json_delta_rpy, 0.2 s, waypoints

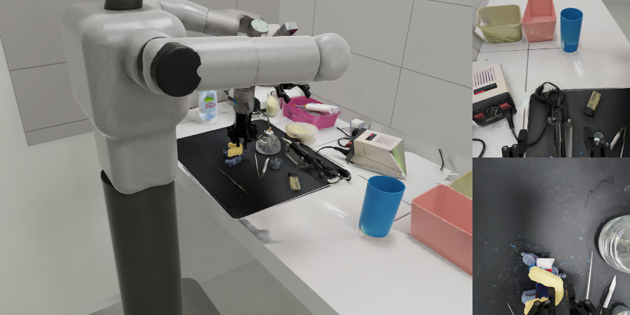R 338 92 58, 11 25 -96, 93 -37 1, 13. L 504 56 190, 0 -86 -50, -100 -1 1, 69. Camera -266 -888 638, 45 75 -48, 86 -51 0

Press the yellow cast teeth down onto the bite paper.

{"right": {"position": {"x": -1.4, "y": -0.2, "z": -5.1}, "rotation": {"roll": 0.0, "pitch": 0.2, "yaw": 0.1}, "grip": 0.00}, "left": {"position": {"x": 0.0, "y": -0.1, "z": 0.1}, "grip": 1.00}}
